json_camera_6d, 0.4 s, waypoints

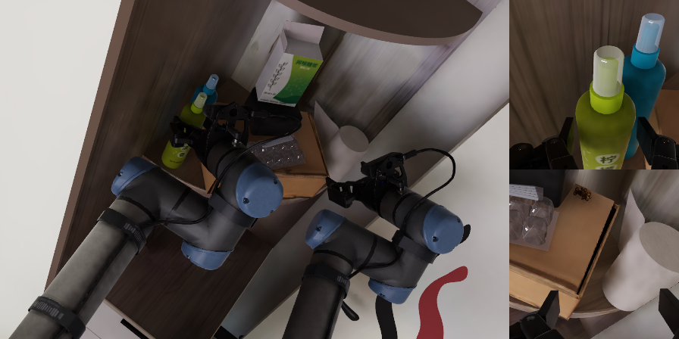R 198 8 1223, -43 -33 84, 88 -37 31, 88. L -125 -94 1102, -44 -43 79, 88 -2 48, 59. Camera 1415, 38 -55 -74
{"right": {"position": [0.198, 0.008, 1.223], "rotation": [-0.204, -0.868, -0.452, 0.878, -0.367, 0.307], "gripper": 0.088}, "left": {"position": [-0.125, -0.094, 1.102], "rotation": [0.188, -0.901, -0.390, 0.878, -0.024, 0.479], "gripper": 0.059}}

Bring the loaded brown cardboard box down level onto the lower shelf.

{"right": {"position": [0.191, 0.019, 1.218], "rotation": [-0.281, -0.812, -0.511, 0.835, -0.470, 0.288], "gripper": 0.087}, "left": {"position": [-0.117, -0.070, 1.088], "rotation": [0.190, -0.902, -0.388, 0.879, -0.019, 0.476], "gripper": 0.059}}
